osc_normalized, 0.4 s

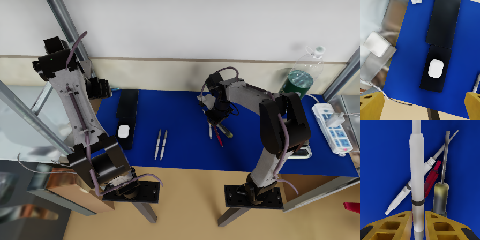R 296 -92 65, 10 5 -99, 66 -75 3, 10. L 241 353 278, 40 10 -91, 26 -97 0, 76. Camera -198 32 828, 54 3 -84, 5 -100 -1

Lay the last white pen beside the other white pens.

[-0.070, 0.220, 0.153, -0.013, 0.020, 0.409, 0.90, 0.000, 0.000, 0.000, 0.000, 0.000, 0.000, -0.64]
